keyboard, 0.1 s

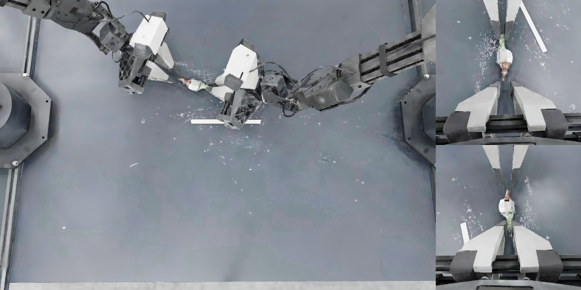R -10 791 305, -79 54 29, 34 0 94, 5. L -101 791 334, 66 71 -26, -34 -3 -94, 15. Camera 815, 0 97 23, 100 0 0

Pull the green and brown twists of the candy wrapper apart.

R> a1 f3 w1 x5 L> d2 r2 s1
